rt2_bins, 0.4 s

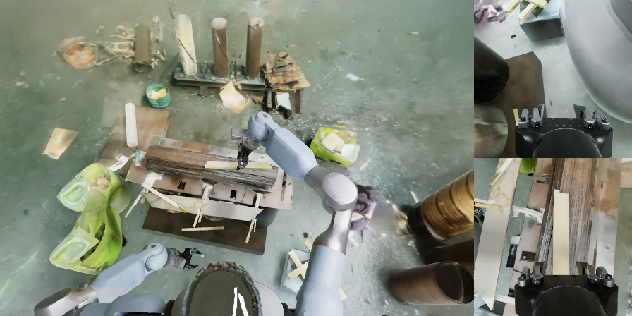R 608 -14 667, 0 27 -96, 100 0 0, 55. L 245 168 343, 11 -48 -87, -92 29 -27, 56. Camera 31 -25 1736, 49 1 -87, 2 -100 0

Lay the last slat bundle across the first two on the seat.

0 128 127 124 127 129 128 222 128 128 128 128 128 128 117
